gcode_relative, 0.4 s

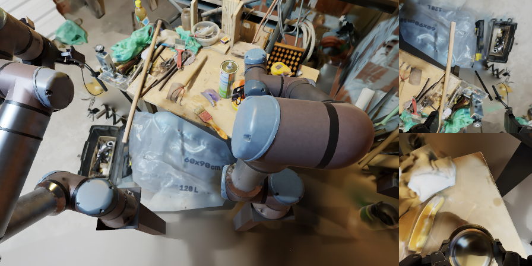R 353 -290 85, -19 -15 -97, -64 77 0, 61. L 372 371 426, 47 1 -88, 0 100 1, 88. Camera -177 -30 962, 47 -1 -89, -5 -100 -2

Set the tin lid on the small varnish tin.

T1 G91 G1 X0.1 Y1.0 Z-2.9 A0.0 B0.0 C0.0 S21.3
T2 G91 G1 X0.0 Y0.0 Z0.0 A0.0 B0.0 C0.0 S87.6
